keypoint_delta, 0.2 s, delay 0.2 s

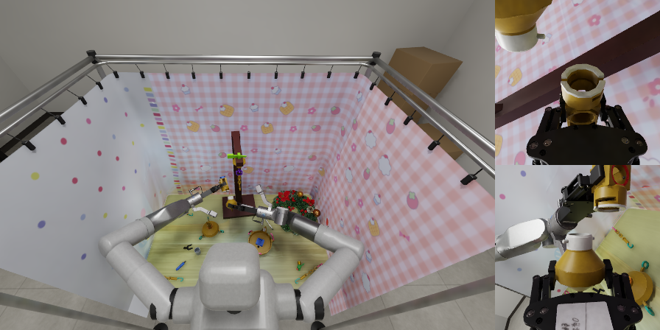R -70 890 558, -95 5 29, 22 76 61, 57. L -129 870 673, 84 -7 54, -24 85 47, 36. Camera 1173, 1 72 69, 100 -1 0

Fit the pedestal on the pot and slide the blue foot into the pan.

R500500500502508506497490492 L516472485506497490504520498
